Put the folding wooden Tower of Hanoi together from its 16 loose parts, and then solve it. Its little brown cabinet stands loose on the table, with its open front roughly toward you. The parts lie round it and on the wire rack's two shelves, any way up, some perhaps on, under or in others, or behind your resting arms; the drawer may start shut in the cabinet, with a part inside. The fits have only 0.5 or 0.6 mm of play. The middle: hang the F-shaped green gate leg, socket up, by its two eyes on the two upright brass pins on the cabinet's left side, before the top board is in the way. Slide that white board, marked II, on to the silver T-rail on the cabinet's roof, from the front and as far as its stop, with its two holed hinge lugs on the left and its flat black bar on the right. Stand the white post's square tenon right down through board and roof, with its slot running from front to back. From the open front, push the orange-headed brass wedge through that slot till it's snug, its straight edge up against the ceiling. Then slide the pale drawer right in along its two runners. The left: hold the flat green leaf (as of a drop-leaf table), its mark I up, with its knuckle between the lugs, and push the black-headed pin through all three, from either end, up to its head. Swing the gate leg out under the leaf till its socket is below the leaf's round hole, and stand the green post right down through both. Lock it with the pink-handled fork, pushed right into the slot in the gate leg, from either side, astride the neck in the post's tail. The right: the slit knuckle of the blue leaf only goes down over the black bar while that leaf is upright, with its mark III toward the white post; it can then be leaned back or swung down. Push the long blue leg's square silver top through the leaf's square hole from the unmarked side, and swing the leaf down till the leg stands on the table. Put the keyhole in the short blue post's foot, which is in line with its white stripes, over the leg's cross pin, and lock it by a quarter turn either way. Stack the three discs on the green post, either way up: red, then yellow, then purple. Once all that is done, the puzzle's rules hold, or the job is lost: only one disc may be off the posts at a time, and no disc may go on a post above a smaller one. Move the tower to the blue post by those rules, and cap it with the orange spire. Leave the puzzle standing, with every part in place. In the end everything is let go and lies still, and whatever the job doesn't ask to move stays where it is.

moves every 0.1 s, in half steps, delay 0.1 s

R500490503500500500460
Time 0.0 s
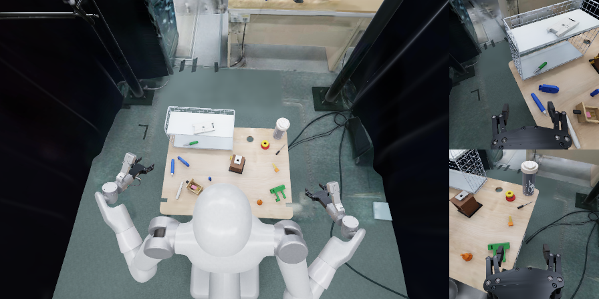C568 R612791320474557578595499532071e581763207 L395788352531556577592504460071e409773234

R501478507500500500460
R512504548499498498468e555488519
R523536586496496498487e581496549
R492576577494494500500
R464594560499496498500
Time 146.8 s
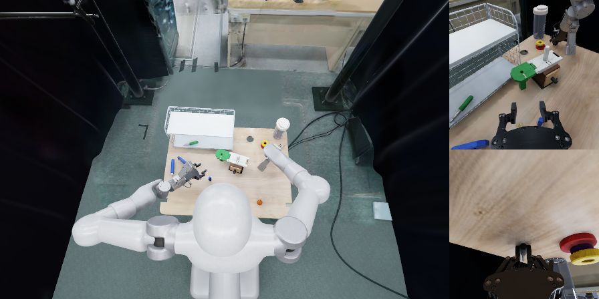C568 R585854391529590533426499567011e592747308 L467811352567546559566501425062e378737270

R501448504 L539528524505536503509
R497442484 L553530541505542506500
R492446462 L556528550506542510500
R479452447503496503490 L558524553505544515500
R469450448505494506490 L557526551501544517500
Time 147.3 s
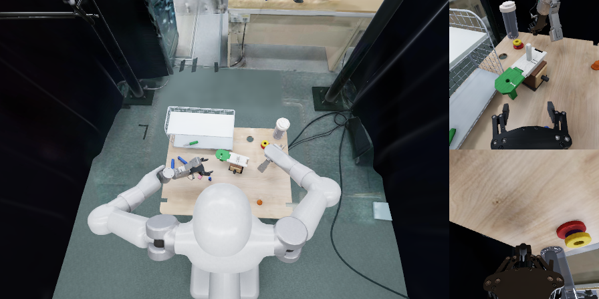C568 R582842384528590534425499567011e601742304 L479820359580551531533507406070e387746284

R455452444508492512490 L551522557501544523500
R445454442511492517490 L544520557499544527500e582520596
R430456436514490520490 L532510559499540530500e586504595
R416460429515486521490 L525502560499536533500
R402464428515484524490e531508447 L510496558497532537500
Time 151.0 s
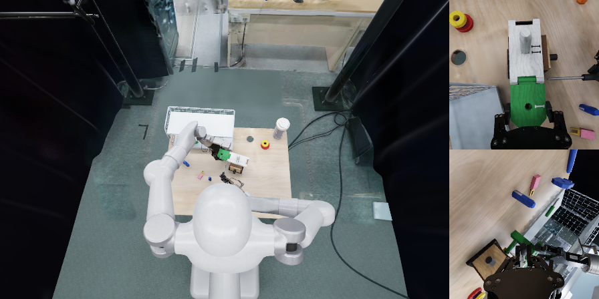C568 R495831345456561566433429521011e599764287 L493831380548586486471501404062e433743323

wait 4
R500498506 L497502500
R501498510 L496502501
R502498509
R501498504
hold
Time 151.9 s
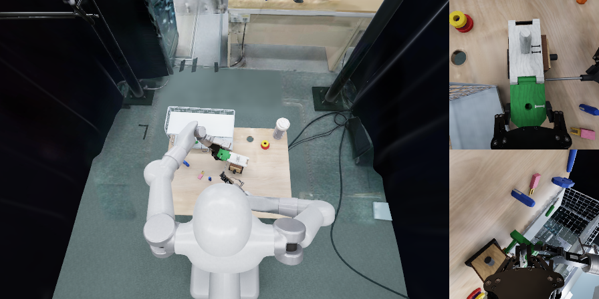C568 R495831346456561566433429521011e599764287 L493832380548586486471501404062e433743323

hold
R501500504
R501500504498500501490
R502498506
R505498509
R506500510
R505500512
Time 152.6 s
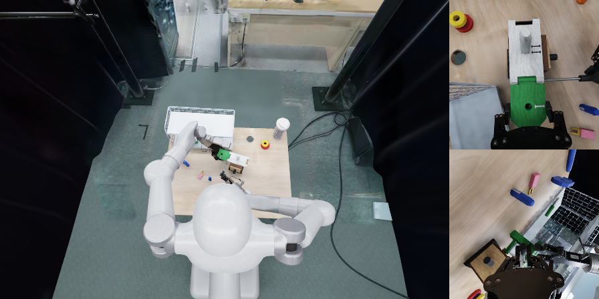C568 R496831347455561565433429522011e599763287 L493832380548586486471501404062e433743323

R505500512
R506500513
R509498516
R510498518
R500500500500500500490
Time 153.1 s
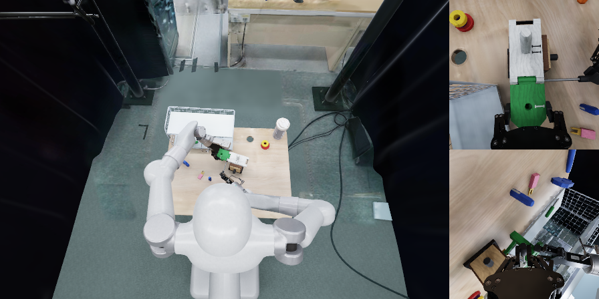C568 R495831348455562564433429522011e599763287 L492832380548586486471501404062e433743323

R500500500
hold
hold
R504498502 L500500497
R510498502503502497490
R510498502
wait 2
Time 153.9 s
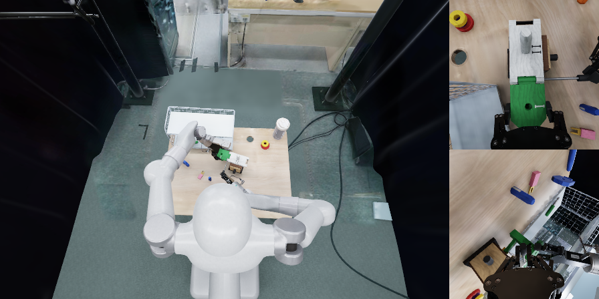C568 R496831348456561565433429521011e599763287 L493832380548586486471501404062e433743323

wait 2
R501502504
R501502507500502500490
R501502510
R502500512
R503500510
R503500510
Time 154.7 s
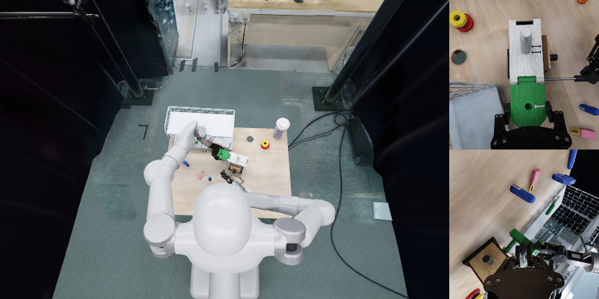C568 R496831350456561566433429522011e599763288 L493832380548586486471501404062e433743323

R503500510
R503500510
R503500510
R503500510
R503500510
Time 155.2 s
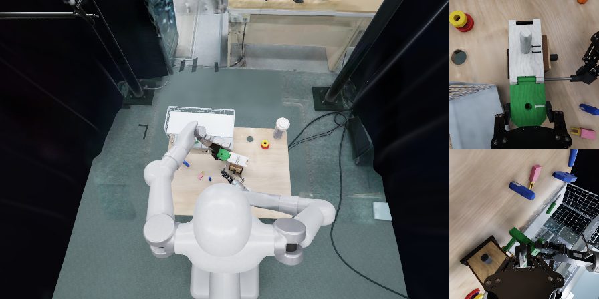C568 R497831352456561566433429522011e599763288 L493832380548586486471501404062e433743323

R503500510
R502500509
R500500500
hold
hold
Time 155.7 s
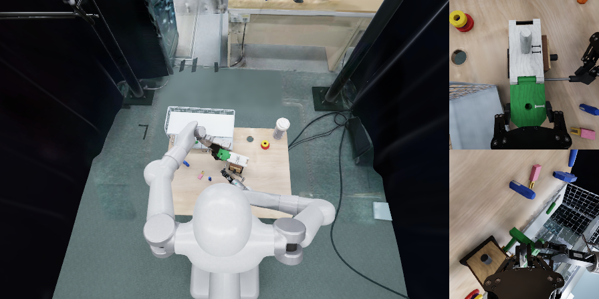C568 R497831352456561565433429522011e599763288 L493832380548586486471501404062e433743323

hold
hold
R500500503 L499498498
R500500506
R500500506
R501500504
